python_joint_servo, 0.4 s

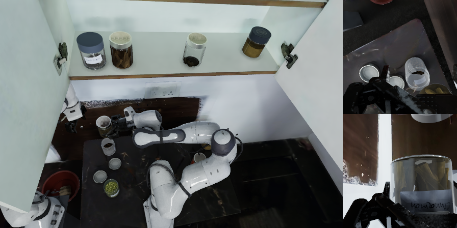R joints 101 -66 -95 -160 -34 173 -57, 375 9 227, 6 88 -48, -100 7 0, 80. L joints -53 -27 26 -143 12 116 72, 365 129 282, -1 0 -100, 94 -34 -1, 88. Camera -251 -199 1277, 57 -15 -81, -8 -99 12
right.servo_j([1.763, -1.160, -1.655, -2.793, -0.600, 3.013, -0.990])
right.gripper.move(0.080)
left.servo_j([-0.933, -0.479, 0.456, -2.488, 0.211, 2.023, 1.254])
left.gripper.move(0.088)

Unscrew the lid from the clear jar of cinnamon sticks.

right.servo_j([1.956, -1.169, -1.806, -2.732, -0.626, 3.098, -1.053])
right.gripper.move(0.060)
left.servo_j([-1.000, -0.465, 0.478, -2.460, 0.221, 2.019, 1.450])
